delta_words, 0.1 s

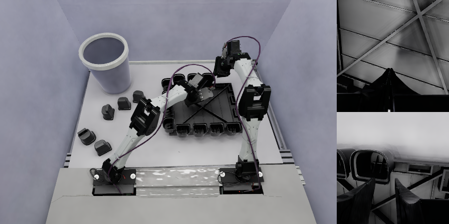R 275 841 728, -25 82 51, 96 28 3, 30. L 119 908 576, 30 90 32, 25 25 -94, 0. Camera 960, 0 87 49, 100 1 0

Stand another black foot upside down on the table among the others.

R left 2 down 13 away 4 tipaway 0 open 1 L down 19 away 4 tipaway 0
